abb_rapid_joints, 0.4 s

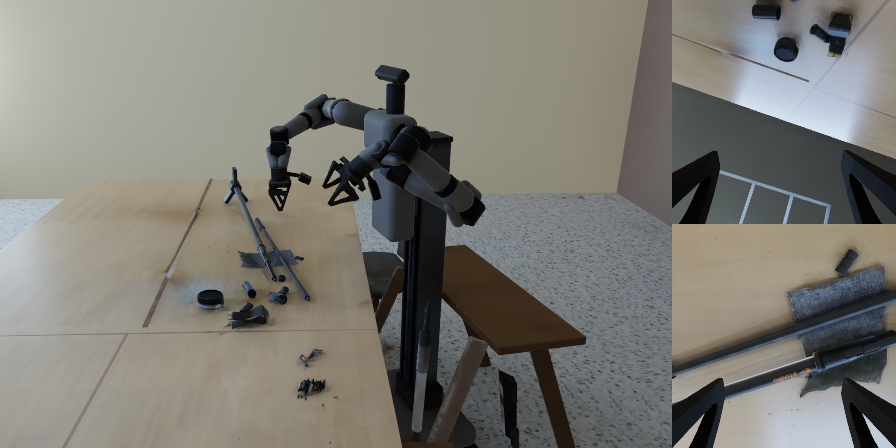R joints -16 86 -19 -142 -21 -28 -80, 318 -194 171, -3 2 -100, 36 93 0, 75. L joints 34 59 89 -137 -6 -81 -60, 307 282 348, 68 -30 -67, 13 95 -30, 80. Camera 822 1764 833, -32 -88 -34, -94 34 0
T_ROB_R: MoveAbsJ [-16.0,86.1,-19.4,-142.4,-21.2,-27.9,-80.1], vmax, fine, tool0;
T_ROB_R: g_MoveTo 75.4;
T_ROB_L: MoveAbsJ [33.6,59.4,89.4,-136.6,-5.6,-81.1,-60.0], vmax, fine, tool0;
T_ROB_L: g_MoveTo 79.6;

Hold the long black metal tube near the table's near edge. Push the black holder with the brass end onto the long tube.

T_ROB_R: MoveAbsJ [-15.8,88.4,-25.7,-142.6,-17.7,-2.8,-73.4], vmax, fine, tool0;
T_ROB_R: g_MoveTo 56.1;
T_ROB_L: MoveAbsJ [29.3,66.9,58.3,-130.0,-20.9,-74.2,-54.4], vmax, fine, tool0;
T_ROB_L: g_MoveTo 63.5;
